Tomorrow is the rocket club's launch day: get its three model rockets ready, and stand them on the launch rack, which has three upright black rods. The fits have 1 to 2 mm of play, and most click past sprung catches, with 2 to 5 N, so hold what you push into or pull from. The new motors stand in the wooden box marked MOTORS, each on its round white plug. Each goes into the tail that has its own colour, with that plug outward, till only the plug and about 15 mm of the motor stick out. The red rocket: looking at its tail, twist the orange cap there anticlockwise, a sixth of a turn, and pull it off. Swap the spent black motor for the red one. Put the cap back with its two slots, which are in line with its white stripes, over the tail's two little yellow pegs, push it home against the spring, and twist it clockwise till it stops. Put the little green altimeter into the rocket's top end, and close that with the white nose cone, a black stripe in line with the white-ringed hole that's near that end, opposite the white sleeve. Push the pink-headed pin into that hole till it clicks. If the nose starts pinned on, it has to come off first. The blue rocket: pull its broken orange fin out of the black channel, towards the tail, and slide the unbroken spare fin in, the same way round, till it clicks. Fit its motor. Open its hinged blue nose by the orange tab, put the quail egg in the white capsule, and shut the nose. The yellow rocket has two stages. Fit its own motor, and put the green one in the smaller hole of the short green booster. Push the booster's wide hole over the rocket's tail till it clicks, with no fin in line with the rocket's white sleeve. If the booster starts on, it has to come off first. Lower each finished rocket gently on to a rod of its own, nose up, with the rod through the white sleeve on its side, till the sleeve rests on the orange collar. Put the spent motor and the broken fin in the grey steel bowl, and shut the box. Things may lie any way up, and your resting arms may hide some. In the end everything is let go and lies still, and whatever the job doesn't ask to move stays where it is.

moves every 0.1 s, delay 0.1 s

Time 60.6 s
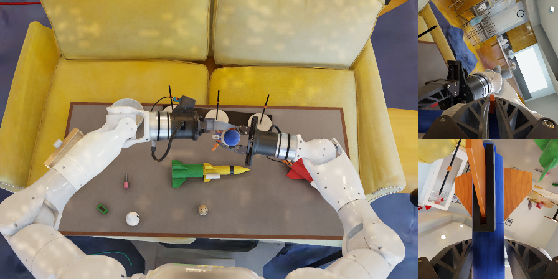C566 R505763370402505517486542410030e594734285 L514740368599513509515411457004e395723298

L501495497511502502500
L501493495516502502500
L502491493522502503500
L502490491525503503500
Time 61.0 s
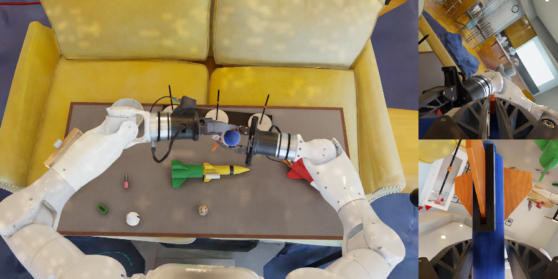C566 R506763370402505517486542410030e594734285 L515738366599513509516421440004e394722297

L502490488527504503500
L502490487529504504500
L502491485530504504500
L502492485530504504500
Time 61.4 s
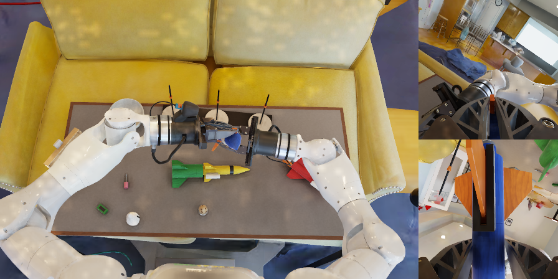C566 R505763370402505517486542410030e594734285 L515735362599513509514453413004e392721295

L502494484529504503500
L502496483529504503500e495502489
L502498483529504503500e495503489
L502499483529504503500
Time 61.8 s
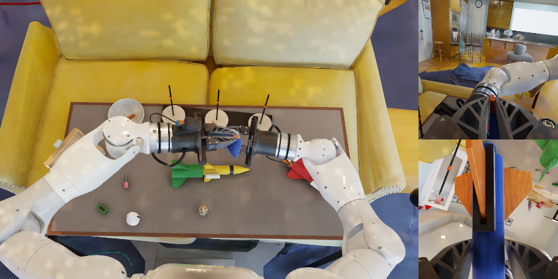C566 R505762370402505517486542410030e594734285 L516733356599512510510496401004e389720291

L502501483529504504500
L502502483529504504500
L502503484526504503500
L502504485524504502500
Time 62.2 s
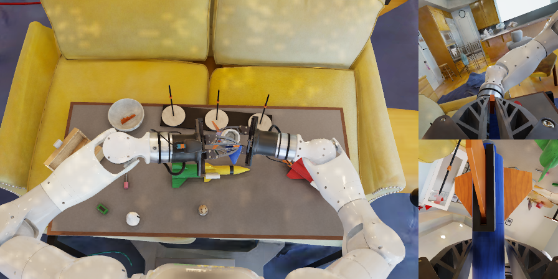C566 R505762370402505517486542410030e594734285 L516734351599512510505534406004e387719288

L501504488520503502500
L501503489516503502500
L501502491511502501500
L501501493508502500500e500505495
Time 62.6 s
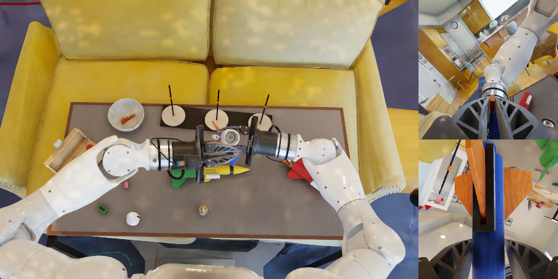C566 R505762370402505517486542410030e594734285 L516737347599512510500562422004e386719286

L502500494504502500500
L502499496
L502498496
L502498496
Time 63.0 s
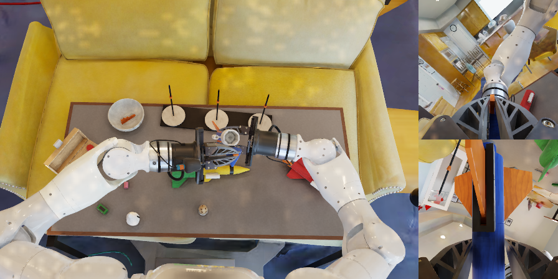C566 R505762370402505517486542410030e594734285 L516737346599512510499566425004e386720285

L502498496
L502498496
L502498496
L502498496
L502499498500500500515
L501500500500500500515
L494500501500499500510
R499500498 L486500501
R499500498 L478499499499500503500
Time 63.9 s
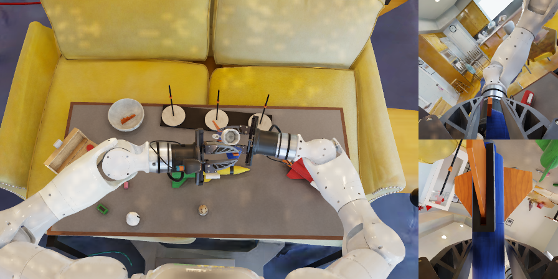C566 R506763370402505518486542410030e594734285 L515737345599512509499566425018e385719284

L474499498499500505500
L476509498497500513500
L480521494495502522500
L485530492494503526506
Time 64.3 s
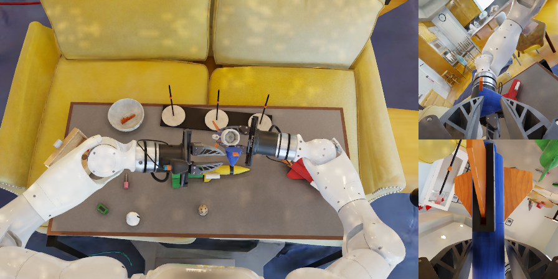C566 R506763370402505518486542410030e594734285 L506741344596527507488562422018e382713281

L487538491493502528506
L491546489493503528510
L493549488493503528508
L493554487493503528511
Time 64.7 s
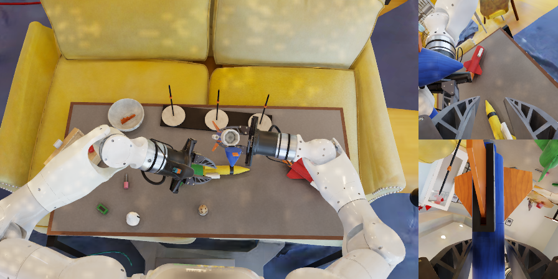C566 R505763370402505517486542410030e594734285 L500759339577564499462544419029e385713288

L494556487493503528508e527517536
L493560486492503528507e532517537
L494561485492502527500
L493555487494502522500
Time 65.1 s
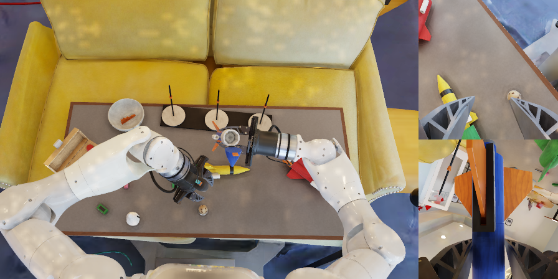C566 R505763370402505517486542410030e594734285 L497780334548587490447520418039e395718300

L493547488495502517500
L493532494497500511500
L495520497499500507500
L496509501500499503500e503493507
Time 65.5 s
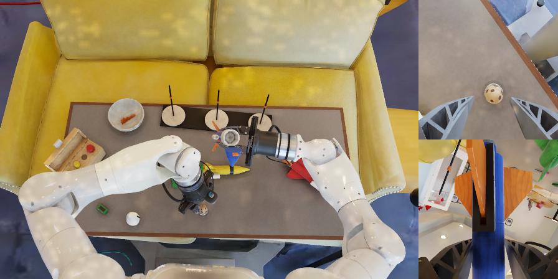C566 R505763370402505517486542410030e594734285 L494800328523596484442500419040e406722309

L498502501e500491505
L497500504
L499501502
L499500503
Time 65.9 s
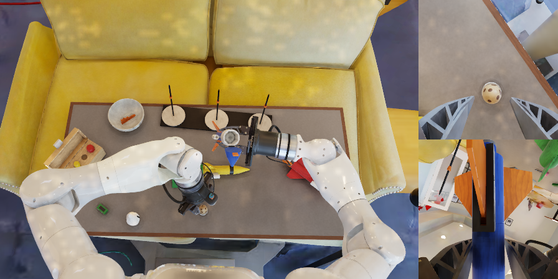C566 R505763370402505517486542410030e594734285 L494801328522596483442499419040e406720310

L499500503
L499500502
hold
hold
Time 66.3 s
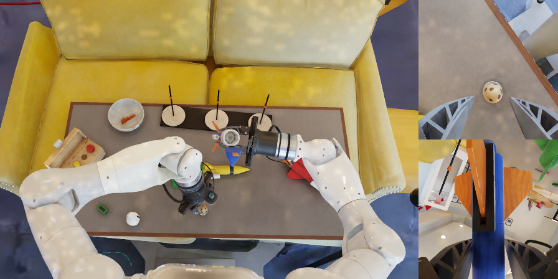C566 R505763370402505517486542410030e594734285 L494801329522596484442499418040e406720310

hold
L500503500499500500500
L500507499
L502510498498501499500
L502511496
L502509497e503497503
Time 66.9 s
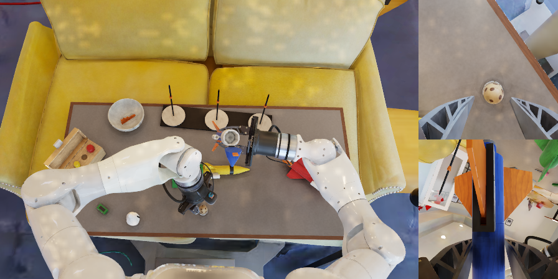C566 R505763370402505517486542410030e594734285 L494804329522596482442498418040e407721310

L502508497e503496504
L501505499
L502506498
L503506498
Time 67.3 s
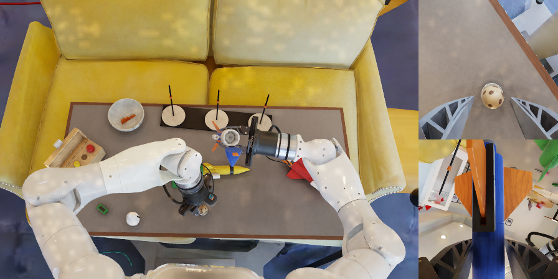C566 R505763370402505517486542410030e594734285 L494807328522596482443498418040e407720311

L502506497
L501504498499500500495
L501502498499500500495
L501501498499500500494
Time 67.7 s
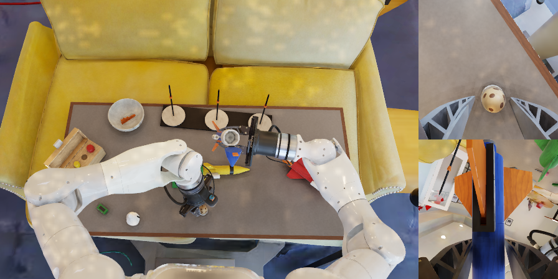C566 R505763370402505517486542410030e594734285 L494809328522596482443497418038e408721311

L502500498500501500494
L501500498500501500494
L501500498500501500494
L501500499500500500494
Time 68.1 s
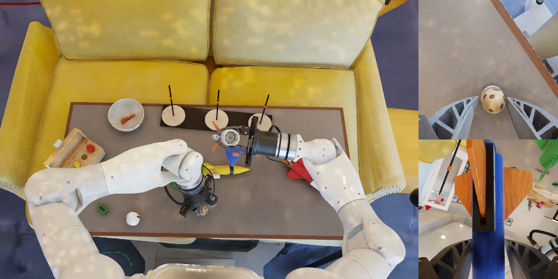C566 R505763370402505517486542410030e594734285 L494809328522596481443497418029e408721311

L501500499500500500494
L500500499500500500494
L500500500500500500495
L500500500500500500495
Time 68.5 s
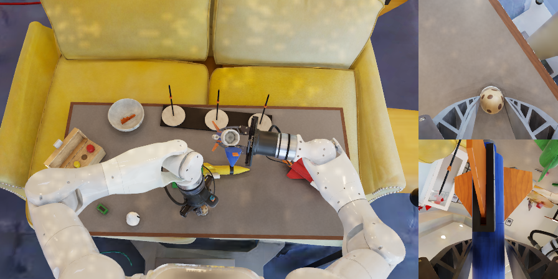C566 R505763370402505517486542410030e594734285 L495809328522596481442497418026e408721311

L500500500500500500507
hold
hold
hold
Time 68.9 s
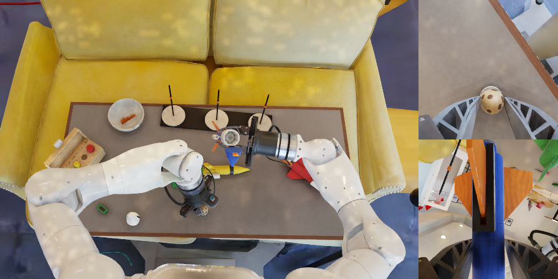C566 R505763370402505517486542410030e594734285 L495809328522596481442497418026e408721311

L500495500
L500489500
L501478503501499499500
L502471505502499497500
L505461514505497495500
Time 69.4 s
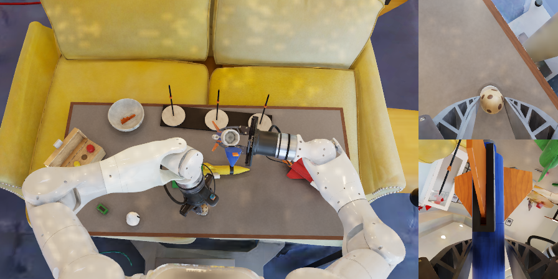C566 R505763370402505517486542410030e594734285 L495805327522596481443497418026e407720311

L507454522507495493500
L507447529509495492500
L505444532510495492500
R500503501500500498490 L504441534511495491500
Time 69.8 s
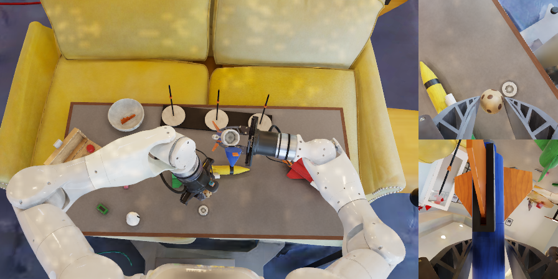C566 R505763370402505517486542410030e594734285 L497787335532594490447509415026e403714310

R499506502500500496490 L502441534511495491500
R498508504500501490490 L500441534511495492500e489479495
R497510505499501485490 L499441534511495492500e490480495
R497511506499501481490 L497446532512495493500
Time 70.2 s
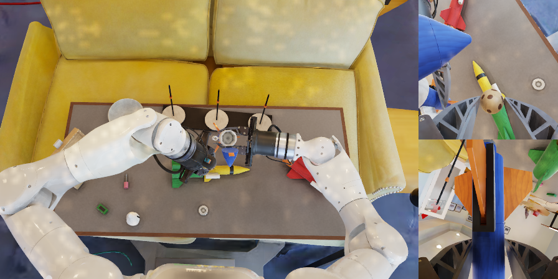C566 R505767371403516518490542410030e595733285 L499761350545589508457529415026e397707308

R496513506499501478490 L496450530513495493500
R496511505500501480490 L499471523511496494500
R495509504500501483490 L502491519509497495500
R496507503500500489490 L503507510505499498500
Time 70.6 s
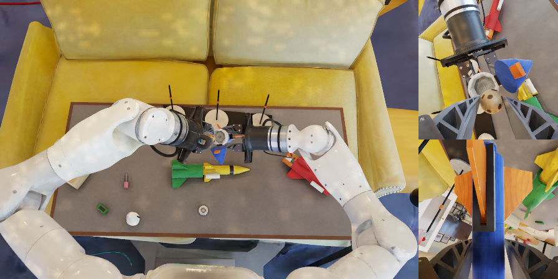C566 R505773373413544519500540408030e598727287 L499745361552581525466547418026e394703305

R496504503501500494490 L503511506
R498504501500500497490 L502507502
R499500500 L501502501
hold
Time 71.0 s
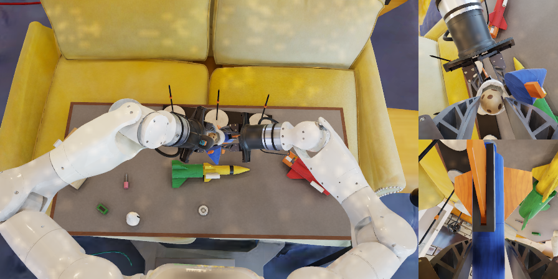C566 R504775374417552519503539408030e597726289 L500748363553580528467549419026e394705305

hold
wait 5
L500503501
L499506502500501499500
L500508502
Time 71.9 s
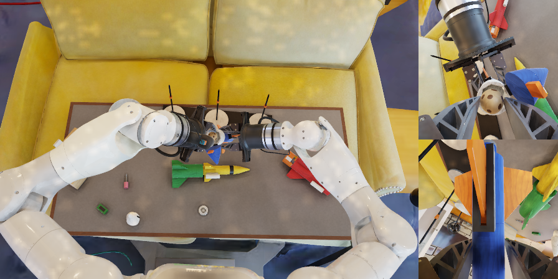C566 R504775374417552519503540408030e597726289 L500748364554580528467550420026e394705305

L499509502
L501508502
L502508502
L502507503
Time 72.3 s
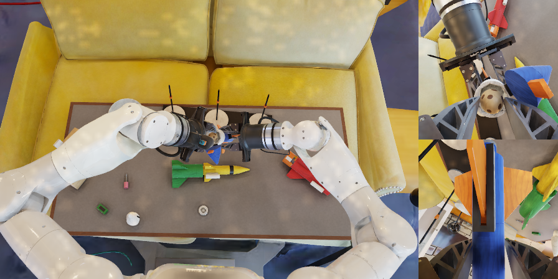C566 R504775374417552519503540408030e597726289 L500751365554580527467550420026e394706305

L501506502
L501503500499501500514
L500502499499501500505
hold
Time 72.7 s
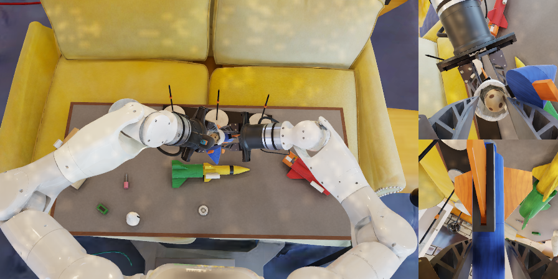C566 R504775374417552519503539408030e597726289 L501753366554580527466550420032e395707305

hold
hold
hold
hold
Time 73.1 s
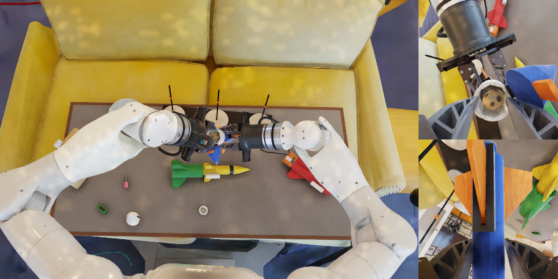C566 R504775374417552519503539408030e597726289 L501753365554580526466549420031e395707305

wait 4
L498495498
L497490496
R501499499500499502490 L496483494501500498500
R502498498500499504490 L495479493502500495500
R504498498499498510490 L498483492502502487500
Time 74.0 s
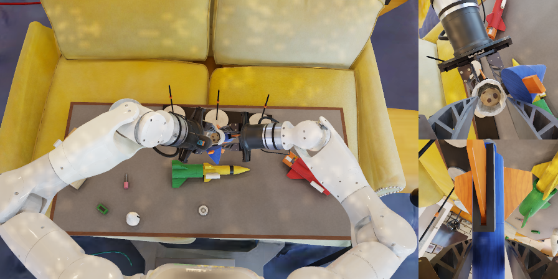C566 R504774374415550518504540408030e597726289 L499749363556579526467550420031e393706302

R506497497498496515490 L503489491502504479500
R508500498498496515490 L503496490502503475500
R508499498498497515490 L505497489502503473500
R507500498498498511490 L507500487502504473500
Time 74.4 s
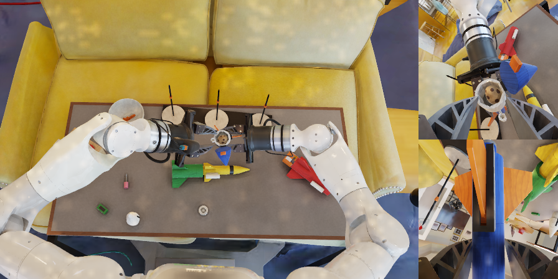C566 R505772372406531512502540409030e594730289 L501744359579556524480560422031e385709290

R506502500499499506490 L507501488502504473500
R503500501 L507503487501504473500
L508504487500504473500
L508504488500503478500
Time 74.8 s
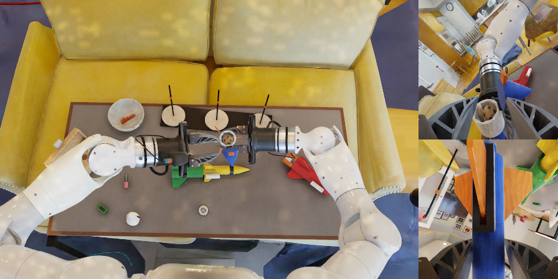C566 R506771372403523510500540408030e592732290 L505743353597519518501565424031e382714281

L508504489501502482500e509527498
L506501492501502488500e508521498
L504500495500501492500
L501498500501500496500
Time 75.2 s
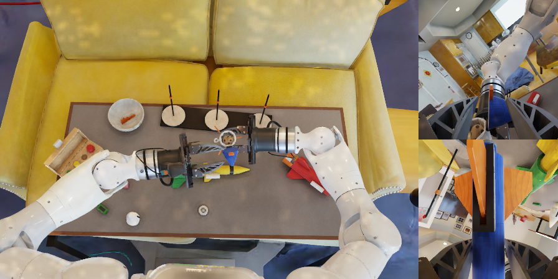C566 R506771372403523510500540408030e592732290 L507744348599496514513563424031e385722280

hold
hold
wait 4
L503500500
L506500501
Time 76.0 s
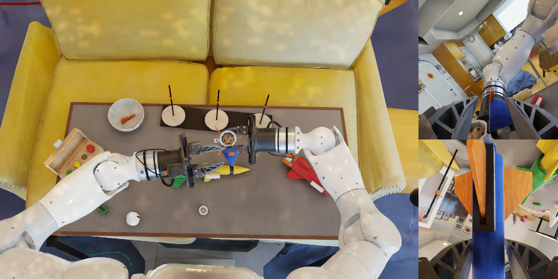C566 R507772372403523510500540408030e592732290 L508744348599494514515564424031e385723280

L508500501
L508500502
L508499501
L508500501
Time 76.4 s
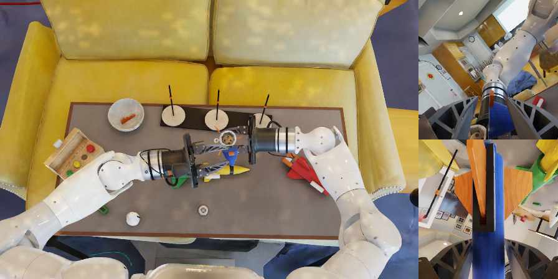C566 R507772372403523510500540408030e592732290 L510744349599494514515563424031e387725281

L505500501
L505499501
L506500502
L505500501501499500494
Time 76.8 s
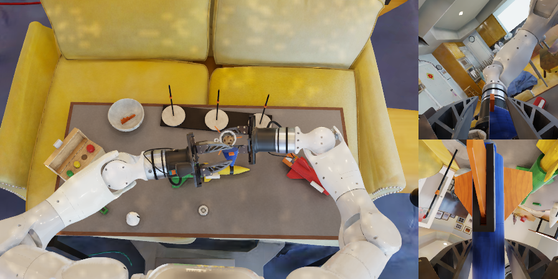C566 R507772372403523510500540408030e592732290 L513744349599494514515563424031e387726282

L502500500501499500494
L500501499500500500488
L500501500499500500488
L500501500499500501488
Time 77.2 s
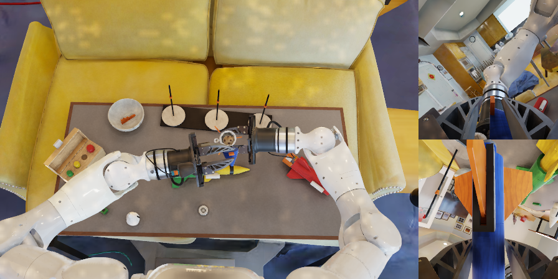C566 R507772372403523510500540408030e592732290 L514743349599493515516564425019e388727283

L500500499500500501491
L500499499500500500493
L499500500500500500495
L500500500500500500495
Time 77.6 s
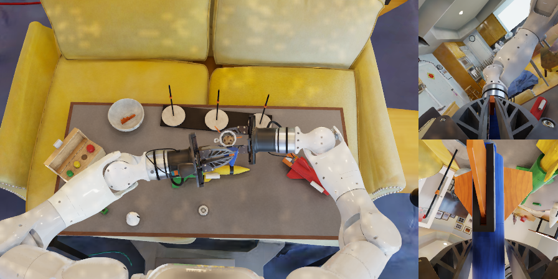C566 R507772372403523510500540408030e592732290 L514744349599494515515564425005e388726282

hold
hold
L500500500500500500504
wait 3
L500499501497500499500
L499499502495501499500
L499497504490501498500
L499496506485501498500
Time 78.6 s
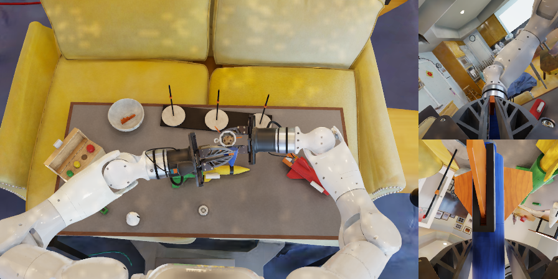C566 R506772371403523510500540408030e592732290 L513743349599494515516559421004e388726283

L499496509480501497500
L498496510477501496500
L498497512475502495500
L498498513473502495500
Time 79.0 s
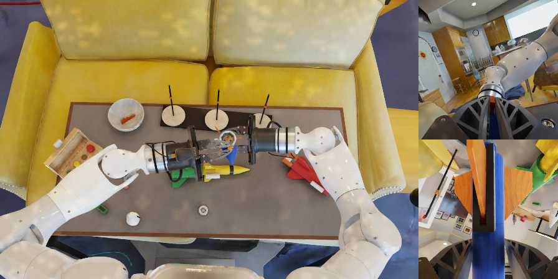C566 R507772371403523510500540408030e592732290 L513741353599494515516531406004e388725285

L498500514472502496500
L498501514472502496500
L498503513473501495500
L498504513472501495500e508509505
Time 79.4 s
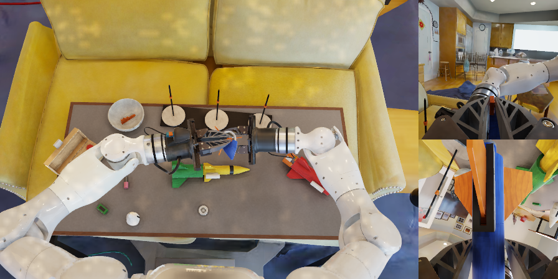C566 R507772371403523510500540408030e592732290 L512740359599494515514489402004e390726288

L498506513472502496500e509510505
L498507512472502495500
L498509512472502495500
L499510511472502495500
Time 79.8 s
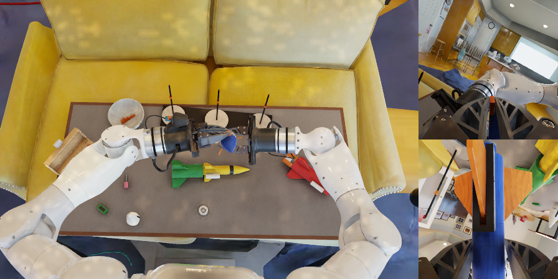C566 R507772371403523510500540408030e592732290 L511741364599495515511454412004e393728290

L499511510472502495500
L500513509472502496500
L500513507474502496500
L500512505477502496500
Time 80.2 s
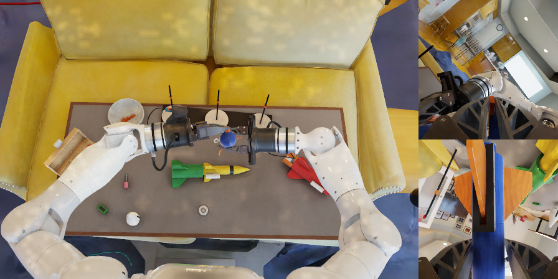C566 R506772371403523510500540408030e592732290 L511745369599495514504419442004e397731293

L501511503481501497500
L501511501484501498500e506508499
L501509500488501499500e505508499
L501507499492501499500
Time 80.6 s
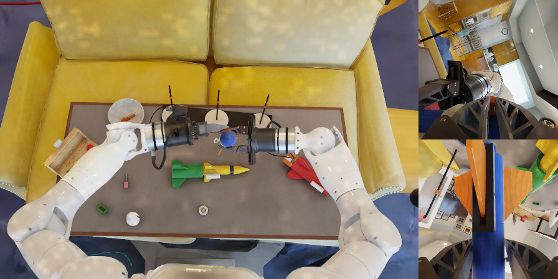C566 R507772371403523510500539408030e592732290 L511748371599495514500406465005e399733294

L501507499496501500500
L501507499
L500506499
L500506498
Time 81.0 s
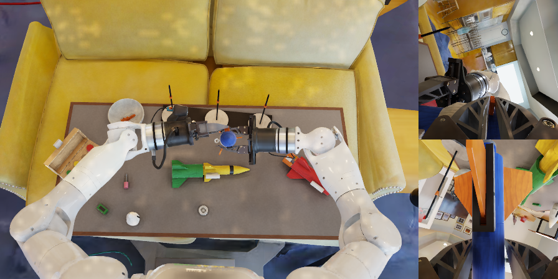C566 R507772372403524510500539408030e592732290 L511748371599494514499405469005e400734294

L500506498
L500506499
L500506499
L500506499
L501503499500500501515
L501500499500500500515
L496500498500500500510
R501504499 L489499498
R505501497498501499490 L481500497500499501500
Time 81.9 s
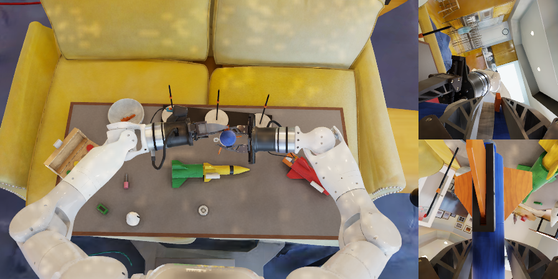C566 R506771372403522510499540408030e592732290 L511749370599495514499405470019e400734294

R510499496498502499490 L477501497500497502500
R521492497497505500490 L473503497501491508500
R528487498495508501490 L470506497502485514500
R539480505493512501490 L464508494503483517500
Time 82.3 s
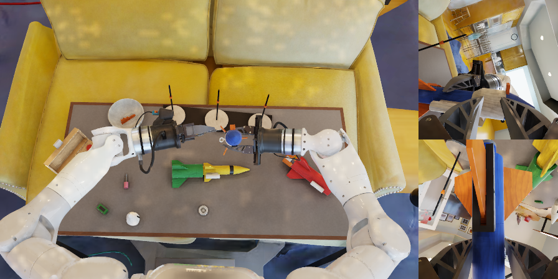C566 R512768371404523515494537407030e597730286 L499751371597504524512405469019e391728286

R545476509491514501490 L461511492503481519500
R549474517490515501490 L457514493502480519500
R548475521490515501490 L458515492502481519500
R546476528490515502490 L456517493502481520507
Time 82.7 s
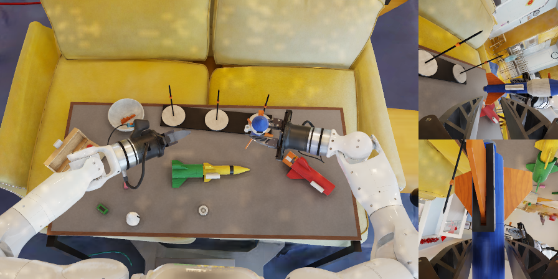C566 R531758376408524532474523406030e605723277 L481758371581528552546415474019e379711272

R545476533490516503490 L456517493502481519507
R539480539490515504490 L455520492502480519507
R534484544490515504490 L455522492501480519500
R517493542493511503490 L456522493501481519505
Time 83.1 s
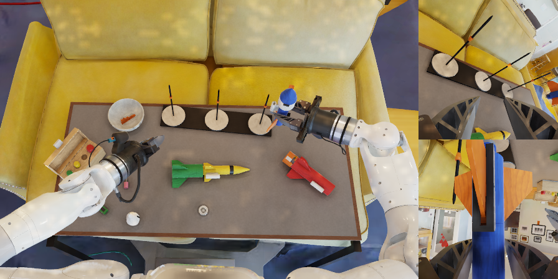C566 R547750387415525546455509411030e608719276 L462765370554543572572432487027e375697264

R506500538495508502490 L455522494502481520500
R494510525497504501490 L454523494502480519506
R490516515 L456524494502480518500
R490517507 L455526495501480518505
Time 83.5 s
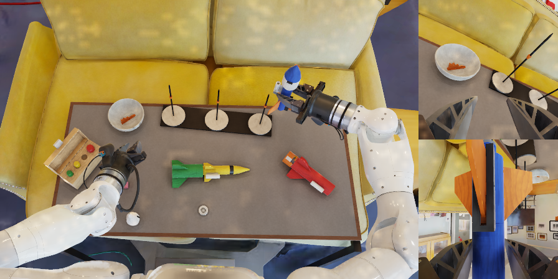C566 R550749403420525554445501417030e603721285 L438775369510550586591460513034e375700264

R492513504 L454527496501480519500
R498507502 L453528498502480519500
R500504500 L454530498502480518500e520556504
R502503500 L460528498501483516500e521550501
